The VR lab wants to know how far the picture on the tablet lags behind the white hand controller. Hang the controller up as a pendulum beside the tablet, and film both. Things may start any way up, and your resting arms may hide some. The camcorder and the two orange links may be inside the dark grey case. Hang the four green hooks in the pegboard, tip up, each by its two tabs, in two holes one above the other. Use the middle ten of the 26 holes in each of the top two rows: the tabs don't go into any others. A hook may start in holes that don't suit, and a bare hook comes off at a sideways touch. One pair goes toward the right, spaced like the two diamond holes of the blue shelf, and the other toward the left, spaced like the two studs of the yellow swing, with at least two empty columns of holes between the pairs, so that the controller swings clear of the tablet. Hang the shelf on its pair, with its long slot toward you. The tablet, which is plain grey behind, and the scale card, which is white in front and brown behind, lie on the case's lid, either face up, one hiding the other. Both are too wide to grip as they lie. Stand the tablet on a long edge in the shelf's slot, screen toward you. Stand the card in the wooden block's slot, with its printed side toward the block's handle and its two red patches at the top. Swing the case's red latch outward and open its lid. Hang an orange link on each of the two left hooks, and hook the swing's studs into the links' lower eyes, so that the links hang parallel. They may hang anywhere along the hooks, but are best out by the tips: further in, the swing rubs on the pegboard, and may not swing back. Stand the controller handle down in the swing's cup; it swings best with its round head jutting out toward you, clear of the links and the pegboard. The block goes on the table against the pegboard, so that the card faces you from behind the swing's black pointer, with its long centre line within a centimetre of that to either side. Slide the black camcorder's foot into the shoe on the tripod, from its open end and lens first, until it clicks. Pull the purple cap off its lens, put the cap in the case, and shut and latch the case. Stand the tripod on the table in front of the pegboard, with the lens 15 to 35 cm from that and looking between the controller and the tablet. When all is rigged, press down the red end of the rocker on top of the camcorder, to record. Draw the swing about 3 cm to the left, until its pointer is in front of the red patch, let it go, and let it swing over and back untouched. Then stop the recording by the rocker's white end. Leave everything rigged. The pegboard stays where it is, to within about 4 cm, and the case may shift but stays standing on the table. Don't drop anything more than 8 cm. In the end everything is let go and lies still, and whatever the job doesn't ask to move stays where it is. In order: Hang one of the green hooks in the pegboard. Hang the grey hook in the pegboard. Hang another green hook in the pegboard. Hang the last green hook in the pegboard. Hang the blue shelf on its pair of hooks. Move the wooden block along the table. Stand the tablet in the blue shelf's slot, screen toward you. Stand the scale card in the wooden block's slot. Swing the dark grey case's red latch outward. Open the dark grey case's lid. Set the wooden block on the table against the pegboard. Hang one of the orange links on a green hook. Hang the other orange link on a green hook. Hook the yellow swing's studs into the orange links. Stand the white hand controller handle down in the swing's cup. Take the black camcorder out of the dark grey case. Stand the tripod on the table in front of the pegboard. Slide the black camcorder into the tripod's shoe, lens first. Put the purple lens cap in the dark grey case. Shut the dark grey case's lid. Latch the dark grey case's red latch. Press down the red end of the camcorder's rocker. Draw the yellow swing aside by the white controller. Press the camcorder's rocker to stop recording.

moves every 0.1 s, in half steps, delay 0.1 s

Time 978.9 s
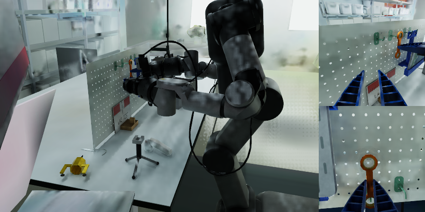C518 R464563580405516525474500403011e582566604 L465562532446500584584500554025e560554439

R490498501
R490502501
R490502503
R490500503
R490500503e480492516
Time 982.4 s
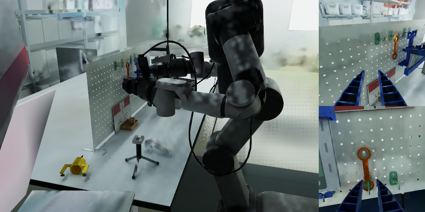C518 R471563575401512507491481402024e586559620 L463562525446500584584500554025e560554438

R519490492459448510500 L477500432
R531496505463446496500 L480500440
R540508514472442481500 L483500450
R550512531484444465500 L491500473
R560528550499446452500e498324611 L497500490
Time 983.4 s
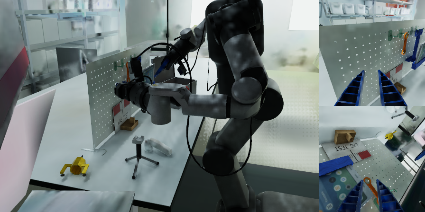C518 R497575595445561444515441421024e587494658 L460562514446500584584500554025e561553437

R536534597509512455500
R538536611516512460500
R535538621523510465500
R533542623525510469500e512500501
R529542624525510473500e508512503
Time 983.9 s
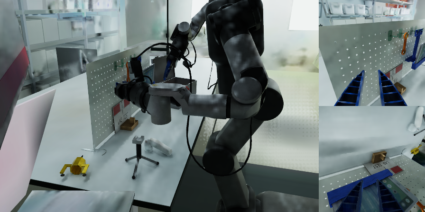C518 R508586623466585461488454412024e584484657 L460562514446500584584500554025e561553437

R529546622523514473500
R529548622521514474500
R524552618520514476500
R522556618522516476500
R523560600518514476500
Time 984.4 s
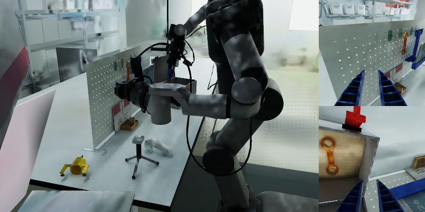C518 R515599654483597481468477408024e580489658 L460562514446500584584500554025e561553437

R521562584514512478500e464548500
R518560560510510481500e470552499
R516558537506508485500
R508534517503504492500
R505512506
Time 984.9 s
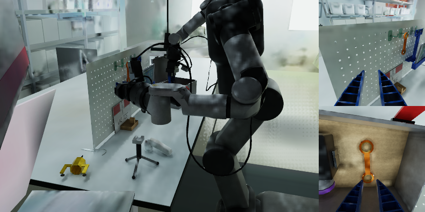C518 R518611665495599489460487409024e573497657 L460562514446500584584500554025e561553437

hold
hold
hold
R502522498
R502542496
R504542496
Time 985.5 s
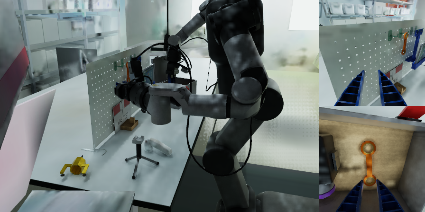C518 R518615664495599489459488409024e571499657 L460562514446500584584500554025e561553437

R504530498
R500524500
R500524498
R500514498
R500504500
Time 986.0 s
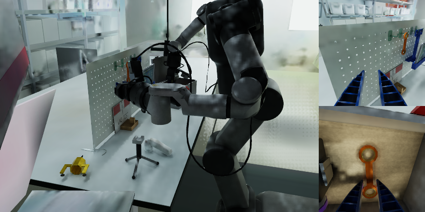C518 R518621664495599489459488409024e569504656 L460562514446500584584500554025e561553437

R498500502500500500476
R500500502500500500476
R500500500500500500489
R500500500500500500490
R500500500500500500490
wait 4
R500462500
R500426500
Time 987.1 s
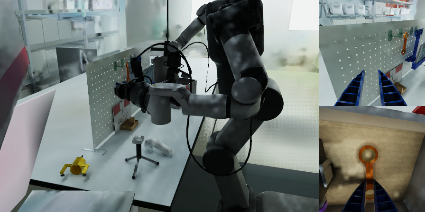C518 R519617664496599488459488410012e571500656 L460562514446500584584500554025e561553437

R494406503
R494406499
R482418478497494508490
R471434457493490513490
R466442427488486519490
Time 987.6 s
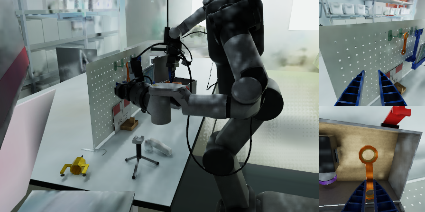C518 R516597658490598485464482409012e579490658 L460562514446500584584500554025e561553437

R458442408485482528490
R458442392484480536490
R464442383482480538490e552486501
R471446378480482540490e548490499
R471452376478486542490
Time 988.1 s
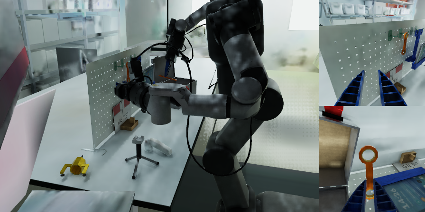C518 R505583632465588468487461409012e587486658 L460562514446500584584500554025e561553437

R475458378487480546490
R473460378495474553490
R472466386499476552490
R473474398501482550490
R461472394498490557490
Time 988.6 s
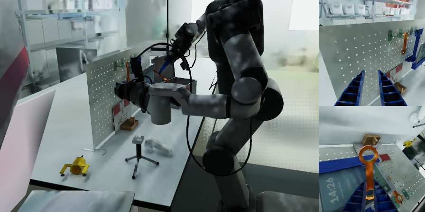C518 R494572601432558455527463411012e587494657 L460562514446500584584500554025e561553437

R452468384494498561490
R444472385494512561490
R436474390494524561490
R433478396497536549490e416700430
R426480407502546540490e422702386
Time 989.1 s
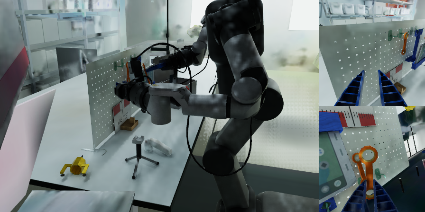C518 R479564577406517469527479406011e572521650 L460562514446500584584500554025e561553437

R425476421509544529490
R428480431518542520490
R436478448522534514490
R447480455521528508490e480564383
R470488481513516505490e505542433
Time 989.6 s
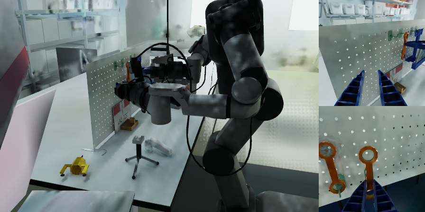C518 R462558562400500505495500400011e557551623 L460562514446500584584500554025e561553437

R492502497
R499502506
hold
hold
R494504503
R488508503500502498490
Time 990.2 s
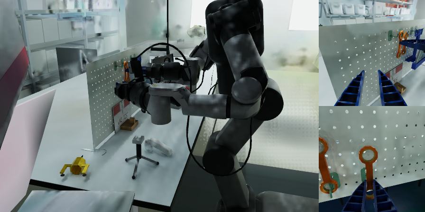C518 R460559561400500507493499400011e558555616 L460562514446500584584500554025e561553437

R486504503e517514488
R488498501e523518488
R491504507
R490502505
R490500503
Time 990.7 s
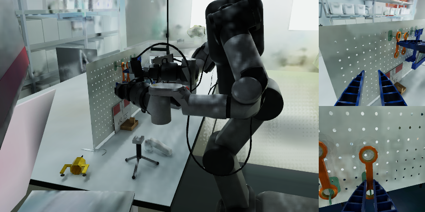C518 R458560562400501508492500400011e560557614 L460562514446500584584500554025e561553437

R490498503e509508493
R490498503e511508493
R490504505
R492506501
R496508500
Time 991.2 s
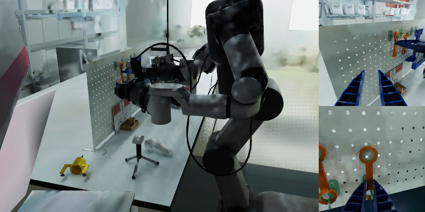C518 R456561563400501508492500400012e561558614 L460562514446500584584500554025e561553437

R498506498
R500508498
R502510496
R502512498
R502508498
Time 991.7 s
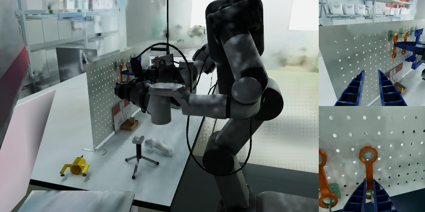C518 R455562563400501508492499400012e561558613 L460562514446500584584500554025e561553437

R500504498e508506495
hold
hold
hold
hold
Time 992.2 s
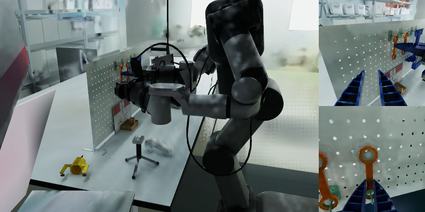C518 R456563563400501508492500400012e562559613 L460562514446500584584500554025e561553437

R500498500500500500514
R500498500500500500514
R500500498500500500511
hold
hold
hold
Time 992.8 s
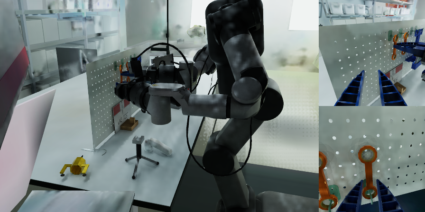C518 R455563563400501508492500400024e563559613 L460562514446500584584500554025e561553437

hold
R520500500
R540500498
R550502495
R550502495
R530502499e534512500
R512502501e522508498
